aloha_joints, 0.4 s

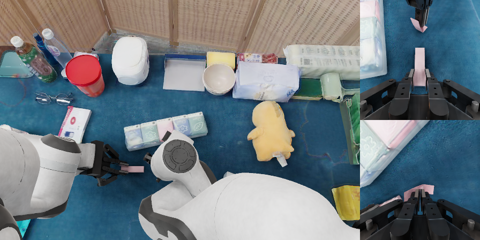R joints 19 21 18 -143 -3 174 17, 391 83 42, 9 19 -98, -38 -90 -21, 3. L joints -5 18 13 -149 -75 134 116, 381 208 25, 7 -64 -77, -99 -11 0, 16. Camera 241 8 873, 36 3 -93, 11 -99 1
[-0.081, 0.306, 0.231, -2.599, -1.302, 2.339, 2.021, 0.19, 0.331, 0.373, 0.316, -2.490, -0.058, 3.030, 0.290, 0.03]

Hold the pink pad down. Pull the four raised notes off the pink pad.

[-0.081, 0.306, 0.230, -2.599, -1.302, 2.336, 2.021, 0.00, 0.327, 0.365, 0.318, -2.496, -0.057, 3.023, 0.288, 0.00]
